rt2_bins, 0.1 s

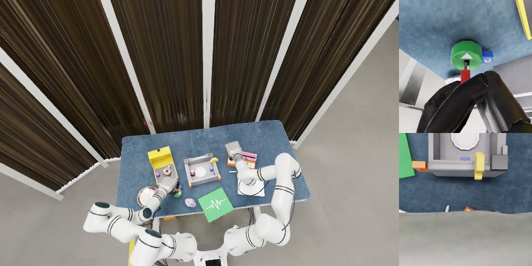R 473 -178 149, -2 29 -96, 99 16 2, 22, tips -17 98 107, -35 118 134, -30 86 77, -42 85 60, -61 80 54. L 321 161 68, -23 -46 -86, 90 -43 -1, 11, tips 8 95 106, 32 109 138, 31 83 84, 45 84 68, 61 80 58. Camera -95 34 1296, 55 -3 -83, -10 -99 -3

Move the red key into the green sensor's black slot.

0 128 128 128 128 128 128 187 128 128 128 128 128 128 128 128 128 128 128 128 128 128 128 128 128 126 128 128 128 255 128 128 128 128 128 128 128 128 128 128 128 128 128 128 128
